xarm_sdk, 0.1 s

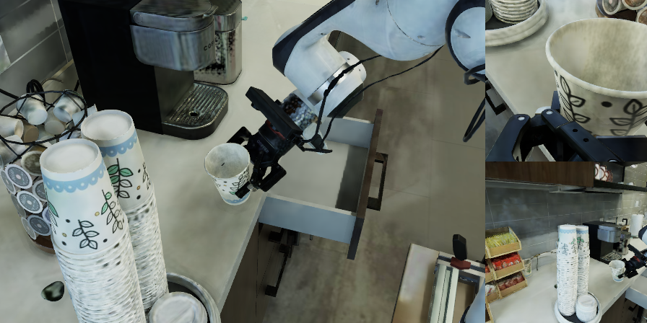R 526 -97 86, 49 67 -56, 83 -54 8, 75. Camera 206 526 763, 32 -68 -66, -91 -42 0
arm.set_servo_cartesian([525.8, -97.3, 85.6, 171.9, -55.5, 63.6])
arm.set_gripper_position(720)

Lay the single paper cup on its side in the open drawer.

arm.set_servo_cartesian([512.7, -135.0, 86.7, 170.3, -47.7, 68.4])
arm.set_gripper_position(722)
